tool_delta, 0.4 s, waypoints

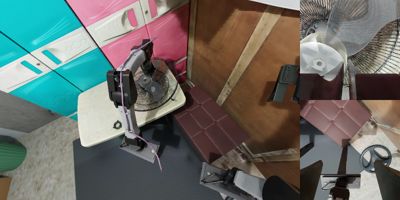R 348 414 173, 17 88 44, 93 0 -36, 87. L -140 626 527, -15 94 31, 91 1 42, 6. Camera 730, -19 86 47, 98 22 0

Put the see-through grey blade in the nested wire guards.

R500500500 L496496511499502500494
